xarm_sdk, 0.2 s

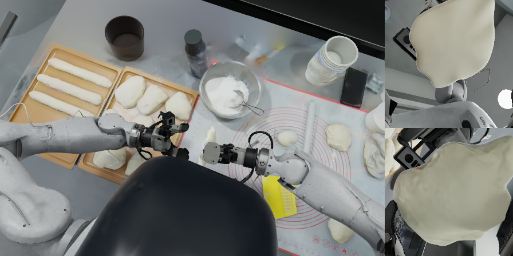R 306 5 220, -12 98 -17, -39 11 92, 100. L 303 59 205, 20 -98 10, 53 19 83, 118. Camera 160 -5 1024, 23 9 -97, 36 -93 0
right.set_servo_cartesian([306.2, 5.2, 219.5, 100.8, 21.3, -168.9])
right.set_gripper_position(708)
left.set_servo_cartesian([303.0, 59.5, 205.0, 83.4, 33.6, 7.7])
left.set_gripper_position(836)

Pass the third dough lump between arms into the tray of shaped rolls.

right.set_servo_cartesian([306.2, 5.2, 219.5, 100.8, 21.3, -169.0])
right.set_gripper_position(669)
left.set_servo_cartesian([305.0, 32.1, 214.0, 78.5, 32.2, 0.0])
left.set_gripper_position(810)
